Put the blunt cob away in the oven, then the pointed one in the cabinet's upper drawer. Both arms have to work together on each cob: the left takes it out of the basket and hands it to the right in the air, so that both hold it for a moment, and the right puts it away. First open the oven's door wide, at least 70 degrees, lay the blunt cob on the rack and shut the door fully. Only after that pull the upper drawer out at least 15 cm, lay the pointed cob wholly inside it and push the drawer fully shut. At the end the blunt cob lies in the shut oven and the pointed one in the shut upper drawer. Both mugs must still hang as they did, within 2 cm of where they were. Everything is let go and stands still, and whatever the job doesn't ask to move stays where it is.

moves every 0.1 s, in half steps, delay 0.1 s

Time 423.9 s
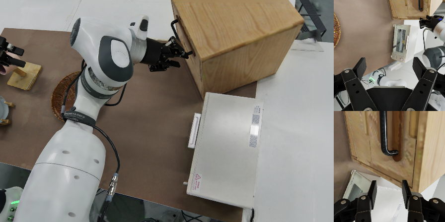C567 R480651355561577520573436523055e434602223 L360629352576564490564424492084e258602251

R462450474491498518532
R472484488493498512519
R479504496493498508505
R480510497494498506500
R481510500495498504500
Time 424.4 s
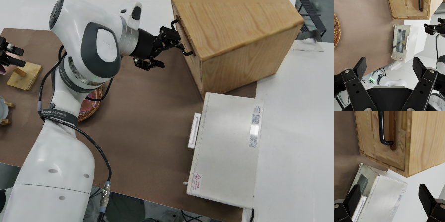C567 R477644352556580519577440524087e434601219 L360629352576564490564424492084e258602251

R481508500495498504500
R486506501
R492504502
hold
hold
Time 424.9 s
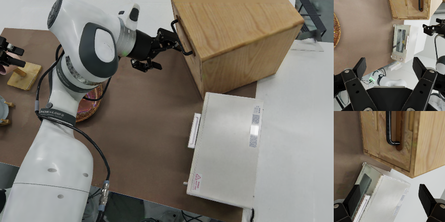C567 R475646351555582518577442526087e434601220 L360629352576564490564424492084e258602251

hold
hold
hold
hold
hold
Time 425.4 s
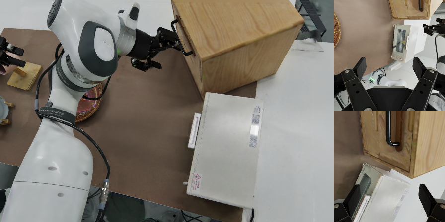C567 R475645352555582518578442526087e434601220 L360629352576564490564424492084e258602251

hold
hold
hold
hold
hold
hold
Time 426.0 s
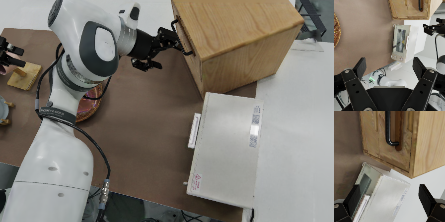C567 R475645352555582518578442526087e434601220 L360629352576564490564424492084e258602251

hold
hold
hold
hold
hold
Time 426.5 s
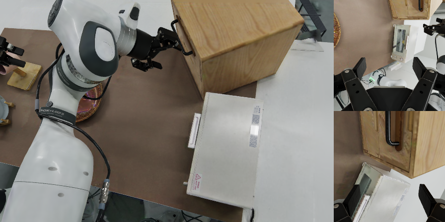C567 R475645352555582518578442526087e434601220 L360629352576564490564424492084e258602251

done
